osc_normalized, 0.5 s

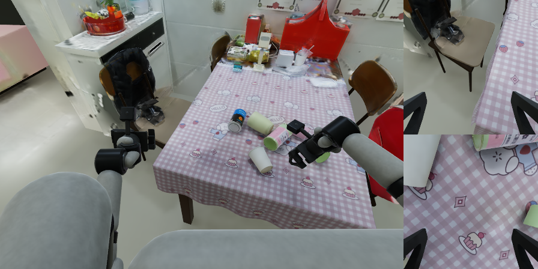R 517 -304 118, 34 6 -94, 54 -83 15, 89. L 557 280 194, 87 1 -50, 0 -100 -1, 89. Base. Camera 62 58 698, 70 0 -72, 0 -100 0

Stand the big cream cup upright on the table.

[0.000, 0.000, 0.000, 0.000, 0.000, 0.000, -0.99, 0.000, 0.000, 0.000, 0.000, 0.000, 0.000, -0.98, 0.151, -0.028, 0.035]
